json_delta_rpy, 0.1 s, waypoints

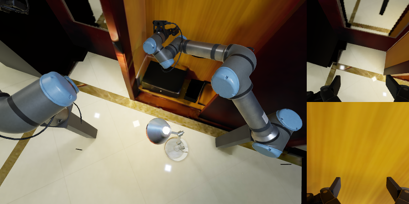R 598 -39 736, 86 -40 -32, -30 -90 31, 88. L 377 703 981, 49 -1 -87, -1 -100 1, 88. Camera -262 27 1545, 37 1 -93, 7 -100 1

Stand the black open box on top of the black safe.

{"right": {"position": {"x": -7.5, "y": -35.6, "z": -187.5}, "rotation": {"roll": 6.2, "pitch": 2.7, "yaw": -2.4}}}
